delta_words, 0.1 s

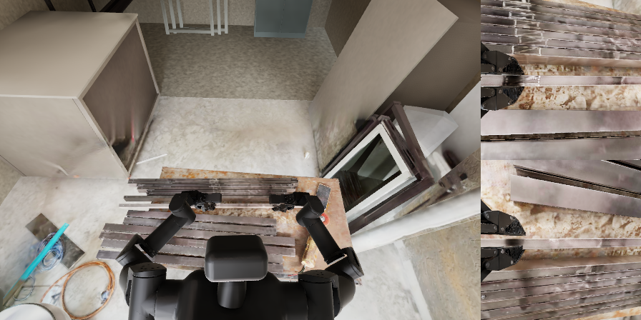R 211 1185 607, -35 90 26, -1 -29 96, 17. L -133 1186 603, 34 90 27, 1 29 -96, 17. Camera 1231, 1 79 62, 100 -2 0

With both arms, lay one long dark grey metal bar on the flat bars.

R right 1 up 2 away 1 tipaway 0 close 12 L right 2 up 3 tipaway 0 close 12
